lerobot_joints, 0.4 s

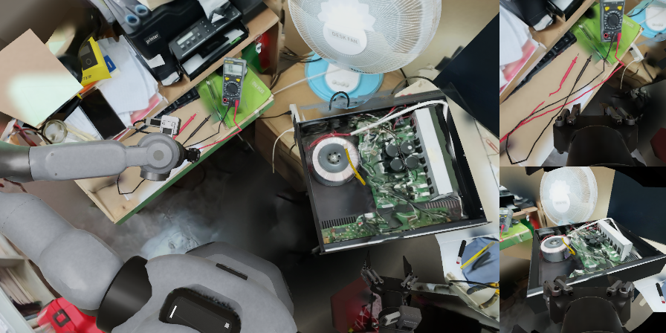R joints -116 72 71 136 23 -33 -36, 304 -339 150, 79 18 -58, 25 -97 4, 90. L joints -10 -13 65 -129 -138 14 -66, 358 263 94, 30 0 -95, 22 -97 6, 41. Camera 128 -28 1255, 22 10 -97, 40 -92 0
{"right_j1.pos": -116.1, "right_j2.pos": 71.8, "right_j3.pos": 71.3, "right_j4.pos": 135.8, "right_j5.pos": 22.6, "right_j6.pos": -32.9, "right_j7.pos": -36.4, "right_grip.pos": 100, "left_j1.pos": -10.0, "left_j2.pos": -13.1, "left_j3.pos": 65.5, "left_j4.pos": -129.4, "left_j5.pos": -138.4, "left_j6.pos": 14.2, "left_j7.pos": -66.2, "left_grip.pos": 45}

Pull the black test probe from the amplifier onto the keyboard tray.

{"right_j1.pos": -116.1, "right_j2.pos": 71.8, "right_j3.pos": 71.3, "right_j4.pos": 135.8, "right_j5.pos": 22.6, "right_j6.pos": -32.9, "right_j7.pos": -36.4, "right_grip.pos": 100, "left_j1.pos": -11.5, "left_j2.pos": -15.3, "left_j3.pos": 61.7, "left_j4.pos": -137.1, "left_j5.pos": -155.4, "left_j6.pos": -9.7, "left_j7.pos": -78.0, "left_grip.pos": 56}
